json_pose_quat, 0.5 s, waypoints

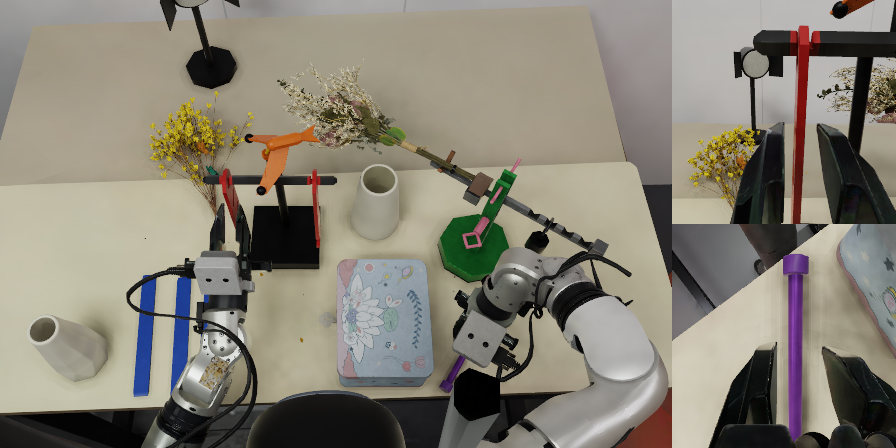R 206 -195 43, -29 21 -93, 58 81 0, 25. L 363 121 191, 97 -4 25, -4 -100 1, 17. Camera -9 -3 864, 46 -2 -89, -5 -100 -1
{"right": {"position": [0.206, -0.195, 0.043], "rotation": [0.171, -0.301, -0.937, -0.057], "gripper": 0.025}, "left": {"position": [0.363, 0.121, 0.191], "rotation": [0.021, 0.612, -0.009, 0.791], "gripper": 0.017}}

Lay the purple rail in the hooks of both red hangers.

{"right": {"position": [0.206, -0.197, 0.022], "rotation": [0.165, -0.301, -0.938, -0.052], "gripper": 0.024}, "left": {"position": [0.350, 0.121, 0.193], "rotation": [0.021, 0.607, -0.009, 0.794]}}
